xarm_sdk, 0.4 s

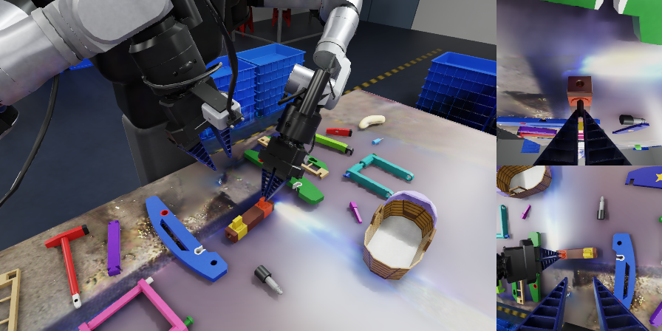R 347 -74 227, 27 29 -92, 5 -96 -28, 36. L 335 56 49, 5 -50 -86, 99 13 -2, 9. Camera 720 -321 550, -61 51 -60, 64 77 0
right.set_servo_cartesian([346.8, -74.3, 227.2, -162.9, -15.8, -1.6])
right.set_gripper_position(299)
left.set_servo_cartesian([334.9, 55.9, 48.9, -178.6, 30.1, 97.9])
left.set_gripper_position(70)

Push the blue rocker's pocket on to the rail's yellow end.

right.set_servo_cartesian([346.8, -74.3, 227.1, -162.9, -15.8, -1.6])
right.set_gripper_position(303)
left.set_gripper_position(197)
